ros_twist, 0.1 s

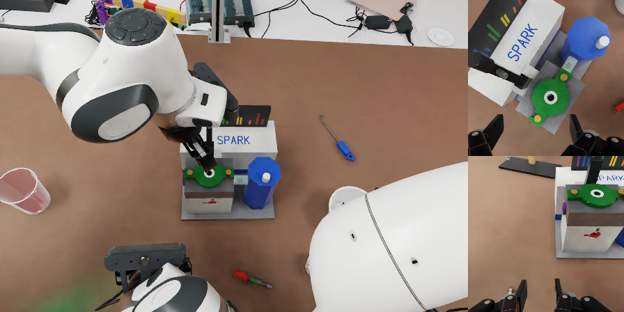R 178 112 144, 68 4 -73, 8 -100 2, 38. L 360 45 245, 10 -18 -98, -82 -57 2, 80. Camera 12 5 848, 49 -5 -87, 1 -100 7

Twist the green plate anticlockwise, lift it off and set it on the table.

right_twist: {linear: {x: -0.131, y: 0.096, z: -0.104}, angular: {x: 0.02, y: -0.24, z: 0.05}}
right_gripper: {position: 0.037}
left_twist: {linear: {x: -0.012, y: -0.016, z: -0.017}, angular: {x: 0.00, y: -0.01, z: -0.06}}
left_gripper: {position: 0.081}
